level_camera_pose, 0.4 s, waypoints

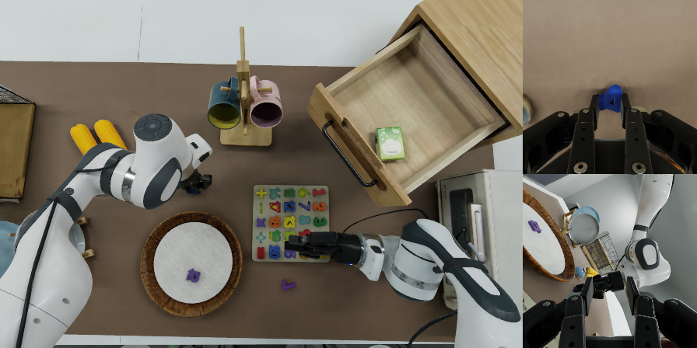R 71 700 -64, -99 -13 11, 16 -90 40, 41. L -203 840 79, 0 97 -25, 100 -1 -3, 26. Camera 859, 0 99 15, 100 0 0
R518675234401487511516410540041 L449710270500597475600499497026

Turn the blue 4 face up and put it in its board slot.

L460689261529593478595470499000
